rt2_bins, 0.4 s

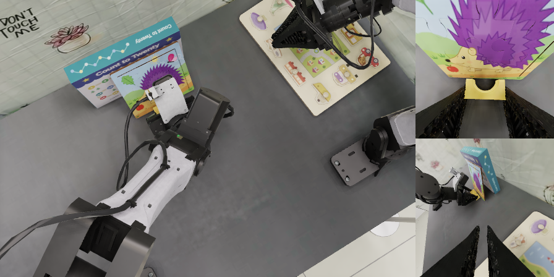R 274 -214 138, 24 80 -55, 73 -52 -44, 16. L 290 25 22, 65 -2 -76, -3 -100 0, 58. Camera 66 62 801, 17 -10 -98, -50 -86 0

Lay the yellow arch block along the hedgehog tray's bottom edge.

0 128 128 128 128 128 128 212 128 128 128 129 128 129 147
